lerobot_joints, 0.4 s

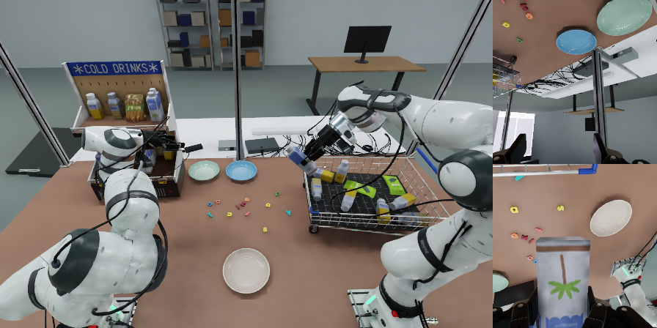R joints 3 -16 9 -127 47 105 96, 424 -254 399, -13 66 -74, -96 9 25, 53. L joints 57 -64 -57 -145 -114 106 -93, 519 267 446, 61 -65 -46, 73 68 1, 76. Camera -361 8 996, 79 -3 -61, -4 -100 0
{"right_j1.pos": 2.7, "right_j2.pos": -16.4, "right_j3.pos": 9.0, "right_j4.pos": -127.1, "right_j5.pos": 47.0, "right_j6.pos": 105.2, "right_j7.pos": 96.0, "right_grip.pos": 59, "left_j1.pos": 57.1, "left_j2.pos": -64.0, "left_j3.pos": -56.7, "left_j4.pos": -145.1, "left_j5.pos": -114.4, "left_j6.pos": 105.7, "left_j7.pos": -92.6, "left_grip.pos": 85}

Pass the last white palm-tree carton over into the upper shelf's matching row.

{"right_j1.pos": 9.9, "right_j2.pos": -10.9, "right_j3.pos": 8.9, "right_j4.pos": -124.0, "right_j5.pos": 80.1, "right_j6.pos": 110.0, "right_j7.pos": 76.7, "right_grip.pos": 17, "left_j1.pos": 61.8, "left_j2.pos": -49.7, "left_j3.pos": -59.5, "left_j4.pos": -126.2, "left_j5.pos": -107.2, "left_j6.pos": 90.2, "left_j7.pos": -88.9, "left_grip.pos": 85}
